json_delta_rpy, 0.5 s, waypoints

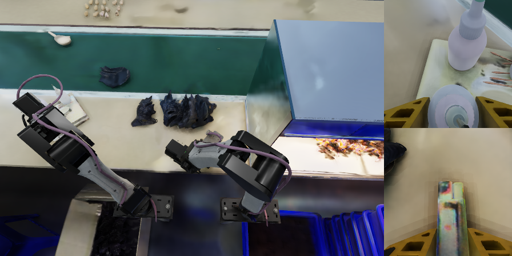R 233 -46 7, 63 -38 -68, -58 -81 -8, 25. L 321 620 60, 46 59 -67, 79 -61 1, 40. Camera -82 13 810, 44 2 -90, 4 -100 0

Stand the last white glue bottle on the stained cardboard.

{"right": {"position": {"x": -5.4, "y": -15.8, "z": -0.8}, "rotation": {"roll": -5.5, "pitch": 0.5, "yaw": 0.3}, "grip": 0.23}, "left": {"position": {"x": -0.7, "y": 7.5, "z": -4.2}, "rotation": {"roll": 0.4, "pitch": 0.1, "yaw": 1.5}, "grip": 0.39}}
